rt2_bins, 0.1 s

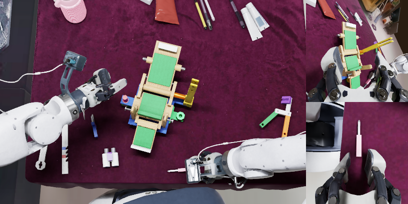R 222 -103 20, -7 65 -76, 99 10 0, 31. L 445 128 252, 60 -73 -33, -41 -63 66, 70. Camera 118 21 1326, 24 0 -97, 2 -100 0

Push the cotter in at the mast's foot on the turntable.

0 128 129 127 128 128 128 198 128 128 128 128 128 128 114
